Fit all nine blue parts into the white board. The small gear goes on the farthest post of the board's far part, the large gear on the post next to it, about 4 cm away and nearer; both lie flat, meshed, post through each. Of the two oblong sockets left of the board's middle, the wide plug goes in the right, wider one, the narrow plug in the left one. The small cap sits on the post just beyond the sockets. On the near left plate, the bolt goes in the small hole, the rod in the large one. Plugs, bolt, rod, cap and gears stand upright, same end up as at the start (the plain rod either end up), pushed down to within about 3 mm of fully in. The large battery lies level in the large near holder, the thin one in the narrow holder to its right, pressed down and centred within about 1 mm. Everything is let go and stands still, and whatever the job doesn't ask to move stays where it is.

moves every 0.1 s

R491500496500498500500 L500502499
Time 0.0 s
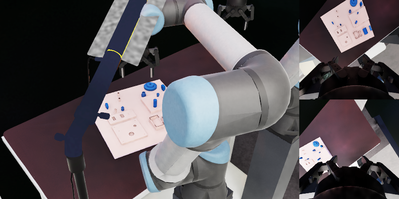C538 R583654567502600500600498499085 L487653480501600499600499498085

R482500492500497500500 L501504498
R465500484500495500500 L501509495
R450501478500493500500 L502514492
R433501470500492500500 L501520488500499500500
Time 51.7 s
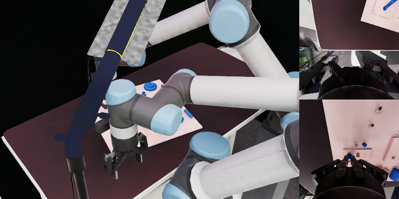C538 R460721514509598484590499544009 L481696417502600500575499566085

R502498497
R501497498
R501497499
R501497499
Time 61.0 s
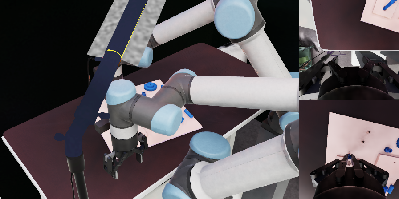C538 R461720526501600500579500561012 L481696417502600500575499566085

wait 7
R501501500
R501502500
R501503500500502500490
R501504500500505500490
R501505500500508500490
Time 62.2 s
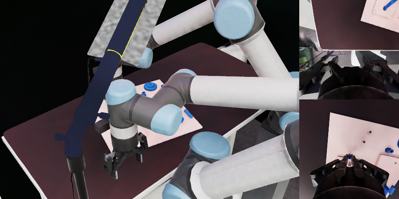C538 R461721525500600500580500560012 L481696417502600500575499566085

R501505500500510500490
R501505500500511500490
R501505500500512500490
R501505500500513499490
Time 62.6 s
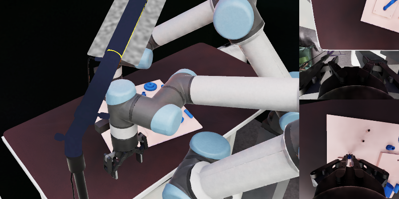C538 R461721526500600500585500553012 L481696417502600500575499566085

R501505500500514499490
R501505500500511499490
R501504500500507499490
R501504500500504500490
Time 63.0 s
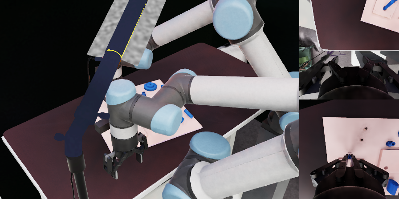C538 R461722526500600500589500545012 L481696417502600500575499566085

R501503499
R501503499
R501503499
R501503499
R501503499
R502503499
R502503499
R502503499
R502503499
R502503499
R502502499500502499490
R503500500500504499490
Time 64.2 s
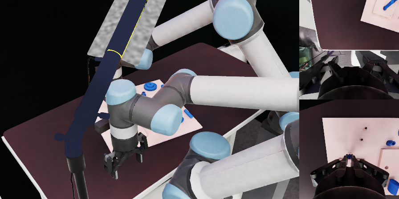C538 R460722526500600500590500544012 L481696417502600500575499566085

R503500500500507499490
R503500500500509499490
R503501500500510499490
R502501500500510500490
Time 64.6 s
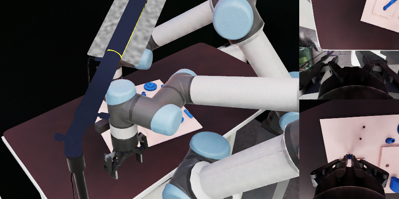C538 R461722526500600500593500538012 L481696417502600500575499566085

R501502500500511500490
R500503500500511500490
R500503500500509500490
R501503500500506500490
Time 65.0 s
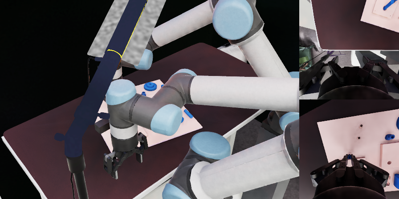C538 R461722526500600500595500530012 L481696417502600500575499566085

R501502500500504500490
hold
hold
hold
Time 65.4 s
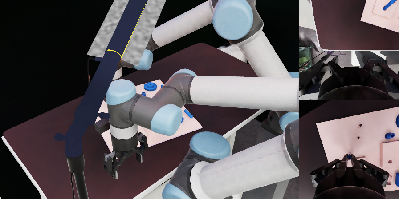C538 R461722526500600501596500527012 L481696417502600500575499566085

hold
R500501500
R500502500
R500502500
R500502500499499499514
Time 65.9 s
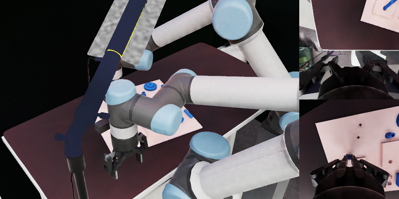C538 R461723526500600500596500527012 L480696417502600500575499566085

R500502500499499500509
R500492500500499500509
R500481500500500500509
R507468505500499500500
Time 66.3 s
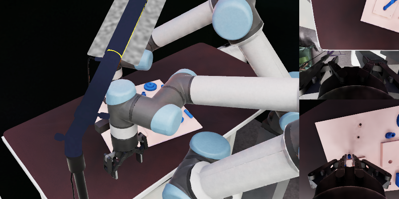C538 R461723525500600500596500528022 L481696417502600500575499566085

R513456511
R532458527500496500505
R550465541500494500505
R567476553500492500505
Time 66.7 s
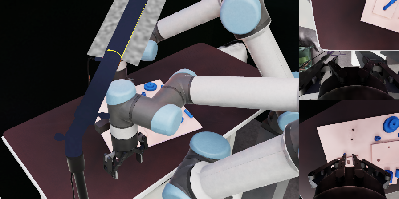C538 R467714531501600500595499530023 L481696417502600500575499566085

R578484561500491500505
R584490565500491501500
R587493567500491501500
R586496566500491501500
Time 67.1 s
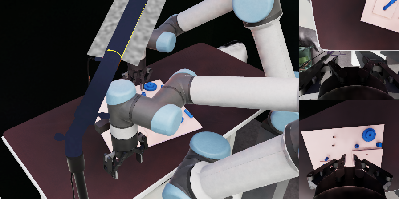C538 R487712546501600500593499537026 L481696417502600500575499566085

R583498563500491501500
R574503556501492501500
R565508550501493501500
R549514538501494501500
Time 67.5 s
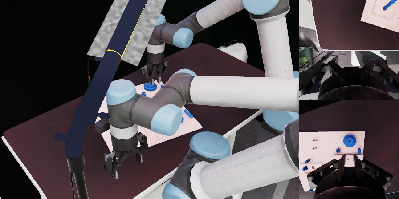C538 R505713559501600500590500543026 L481696417502600500575499566085

R536519529501496500500
R523516518
R513512511
R507507506
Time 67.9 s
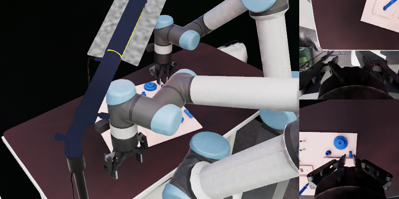C538 R512717565501600500589499545026 L480696417502600500575499566085

R504504504
R502501502
R501500502
hold
